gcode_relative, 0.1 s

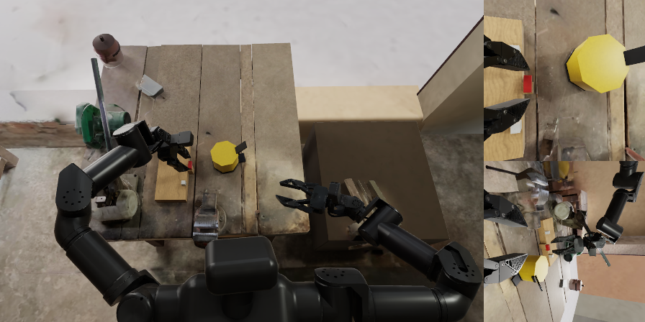R 360 -150 232, 33 91 -24, 94 -34 0, 45. L 521 210 115, 0 -35 -94, -100 2 0, 48. Camera 17 -13 1265, 41 0 -91, -1 -100 0

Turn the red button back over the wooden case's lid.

T1 G91 G1 X0.0 Y0.0 Z0.0 A0.0 B0.0 C0.0 S45.7
T2 G91 G1 X-0.3 Y-2.0 Z-3.2 A0.0 B0.0 C0.0 S48.4
